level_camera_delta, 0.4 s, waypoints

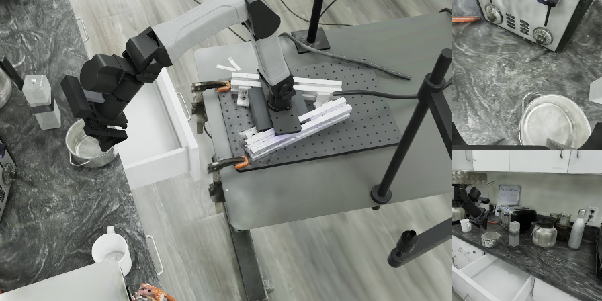R -273 1028 696, -61 74 -26, -43 -4 90, 52. Camera 1334, 0 84 54, 100 0 0

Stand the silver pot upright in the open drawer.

R496519491500501499500
